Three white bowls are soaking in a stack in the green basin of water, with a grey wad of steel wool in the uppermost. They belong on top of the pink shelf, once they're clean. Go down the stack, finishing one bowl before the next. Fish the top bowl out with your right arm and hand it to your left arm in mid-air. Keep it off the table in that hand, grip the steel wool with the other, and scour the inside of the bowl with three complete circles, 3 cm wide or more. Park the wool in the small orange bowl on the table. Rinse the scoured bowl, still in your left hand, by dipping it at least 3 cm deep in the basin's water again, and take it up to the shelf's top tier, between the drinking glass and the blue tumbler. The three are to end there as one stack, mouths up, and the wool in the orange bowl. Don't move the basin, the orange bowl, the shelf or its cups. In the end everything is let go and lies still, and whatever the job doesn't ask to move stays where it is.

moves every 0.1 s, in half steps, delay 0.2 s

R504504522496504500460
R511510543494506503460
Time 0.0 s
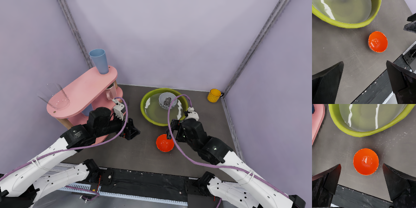C552 R531658325474559577594535505089 L477652327571549551570465438088

R516514571490510503460
R514506587493510507477
R506492596497508510481
R501478602502508514492
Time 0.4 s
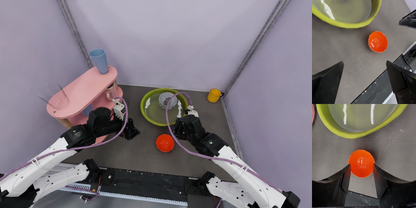C552 R534664330480566572594533496041 L477652327571549551570465438088

R502474606504508514500
R504476608502510514500
R499474581505506511500
R501476580503506512500
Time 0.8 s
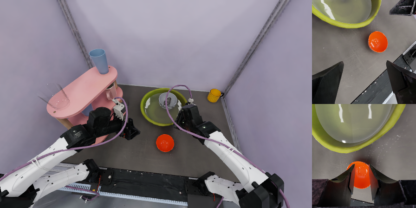C552 R537668343484572568593534486028 L477652327571549551570465438088

R503478584503508512500
R511480603499514512500
R509484582501512510500
R508488578497514510500
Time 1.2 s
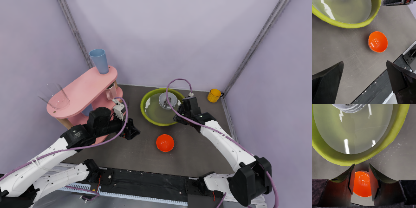C552 R538669354484574565591536480028 L477652327571549551570465438088

R508486578495516511500
R515486599493520511500
R514492573493516509500
R517504563489516509500
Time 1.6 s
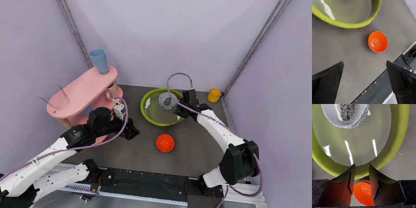C552 R540670366487576563588538473028 L477652327571549551570465438088

R517502561487518509500
R516496577487520511500
R515498561491516509500
R515504543489514507500
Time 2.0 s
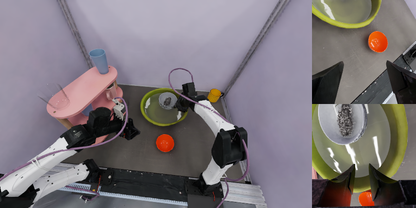C552 R542673377489580559585539464028 L477652327571549551570465438088

R512500533489514507500
R513492541491514507500
R512494539493514507500
R513498527490512505500
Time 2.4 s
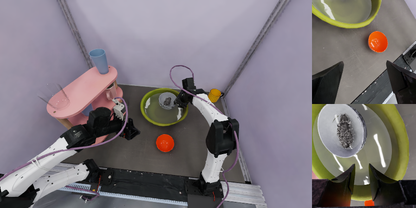C552 R543675385490583555582538457028 L477652327571549551570465438088

R512498517492510505500
R510494517494508505500
R510492517496508504500
R510492521496508504500
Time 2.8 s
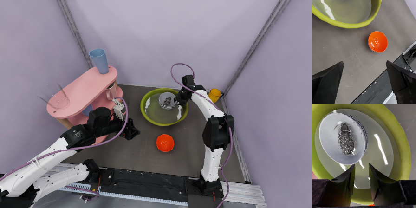C552 R544676389491585552579538452028 L477652327571549551570465438088

R511494523496508504500
R510496519496508504500
R509494513496508502500
R509492507498506502500
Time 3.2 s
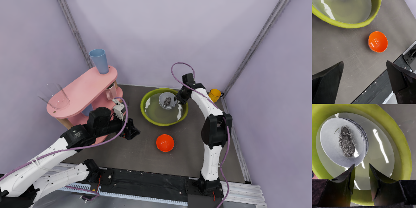C552 R545676392492586551578538450028 L477652327571549551570465438088

R507488505
R507488505
R507488505
R507488505
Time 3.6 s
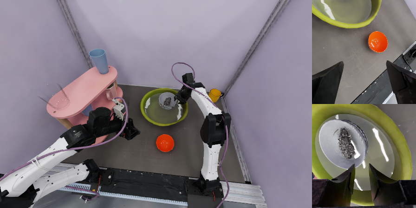C552 R545677392492587549577537448028 L477652327571549551570465438088

R507488505
R505492506
R502496504
hold
hold
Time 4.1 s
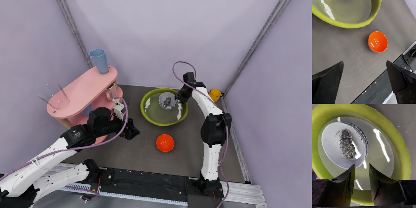C552 R546675393492586550576538447028 L477652327571549551570465438088

hold
hold
hold
hold
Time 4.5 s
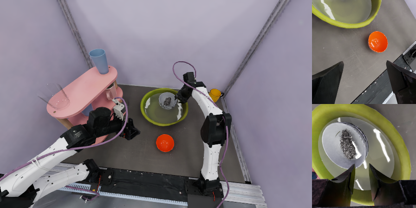C552 R546675393492586550576538447028 L477652327571549551570465438088

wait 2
R498518504
R499534506502500504500
R499534506
R497546506
R497538510
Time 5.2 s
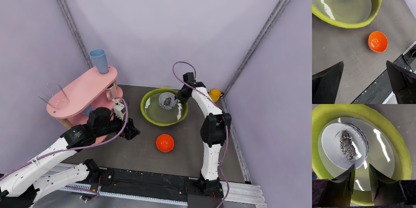C552 R546677393492586550576538447028 L477652327571549551570465438088

R498538514
R497532512
R497532510
R497532508
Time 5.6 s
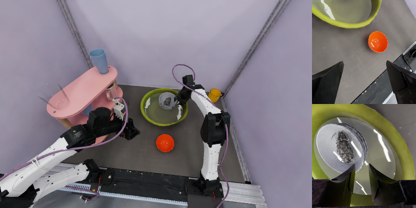C552 R546681394491586550575539447028 L477652327571549551570465438088

R497532506
R497532506
R495534507
R495534507
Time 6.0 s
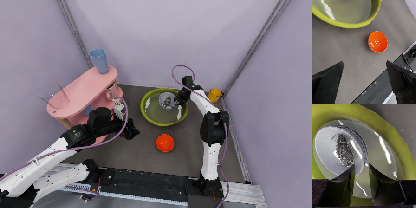C552 R545683395491586551575539447028 L477652327571549551570465438088

R494528505
R496524502
R496518500
R496516498
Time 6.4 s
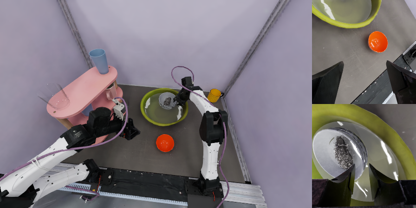C552 R545686396491586551575539447028 L477652327571549551570465438088

R496516498
R496516498
R496514498
R496506500
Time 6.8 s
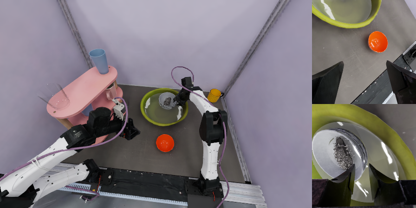C552 R545686396491586551575540447028 L477652327571549551570465438088

R496502500
hold
hold
hold
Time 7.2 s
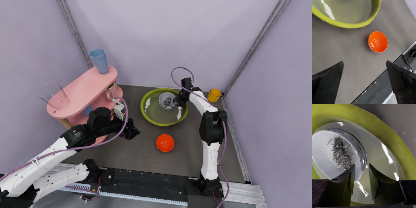C552 R545688397491585551575540447028 L477652327571549551570465438088

hold
hold
R500498500500500502472
R500498500500500502472
R500498500500500502483
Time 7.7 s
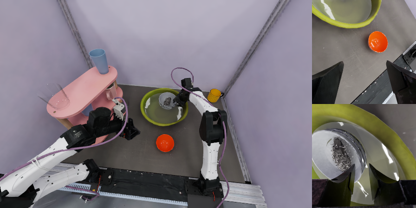C552 R545688396491585551575540447023 L477652327571549551570465438088

hold
hold
hold
hold
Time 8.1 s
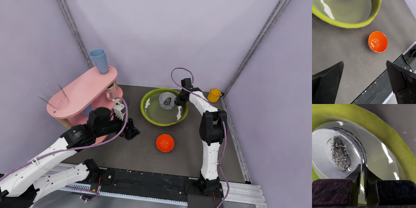C552 R545688396491586551575540447005 L477652327571549551570465438088

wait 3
R498482504 L518500498504504504460
R499468508 L536502496511510505460
R499440508 L558502494519518510460
R501412508 L568494499530524513483
R500386500506498501496 L565486505538526512488
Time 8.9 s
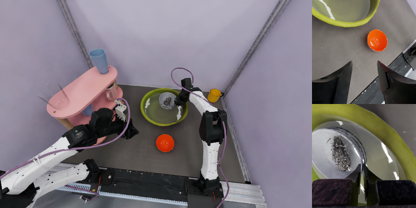C552 R545688396491586550575539446005 L480654325571551549568466435048

R497370492510498501496 L560476512541526510500
R497392490510496501496 L544464515539518504500
R492410463514492500496 L546458515540522502500
R488418441518488502496 L550456513541524504500
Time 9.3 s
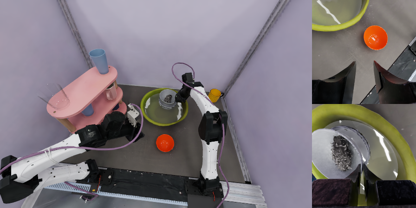C552 R545678396491587548575538446005 L488658323572553544561480423035

R481420418525484503496 L554456512543528505500
R473402420535480506496 L553456510543530505500
R468400449539480506496 L542456512536524502500
R467412453539478506496 L538456512534522500500
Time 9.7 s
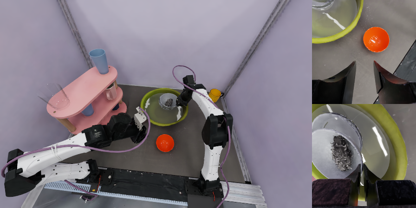C552 R546678384491589545576535445005 L493659323574553541551495414035

R467424457539478508496 L539454510534522500500
R468436447539478508496 L541456508534524500500
R467428439539476508496 L541456506534524502500
R464416444543476509496 L539458508532524502500
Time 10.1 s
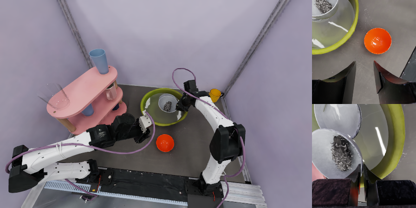C552 R542674372486586550579540454004 L497659323576552539541509409035

R462414446545476509496 L539456506532524500500
R469422471539480510496 L533458506526518497500
R468430469537480508496 L533458504526518497500
R468436465537480508496 L535458504528520499500
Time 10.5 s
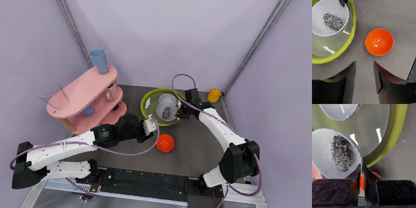C552 R539670358480581555583544465004 L500659323577553537530521407035

R470444451535480508496 L537458506528522499500
R472442461533484508496 L533460506524518497500
R475434475533486508496 L535460504526520499500
R476438486533488508496 L536458500526522499500
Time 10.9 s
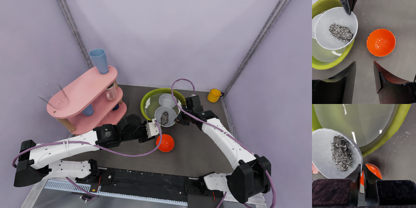C552 R536669348475578558585547474004 L502659323577553535521531407035

R478448486529488507496 L538458500528524499500
R481452494527490507496 L532460500522520498500
R487450507525494507496 L534462500526524499500
R488452517525496507496 L540462498528526501500
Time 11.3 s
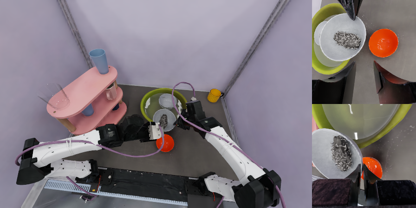C552 R534667341471574560585549481004 L505658323578554533511540409035

R490454521523496506496 L538462496526526501500
R488454521523496506496 L538464496526528501500
R488452523523496506496 L536464496526528501500
R488452523523496508496 L536464494526528501500
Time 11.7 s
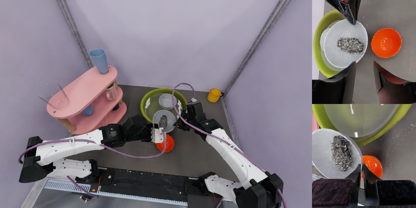C552 R534666340470574561585549482004 L507658324578554531501549413035

R490454521523498506496 L535468492524528501500
R492460519519498506496 L535468492525526503500
R494470515513498505496 L530468495518520500500
R495486511506500503496 L525468493512516497500
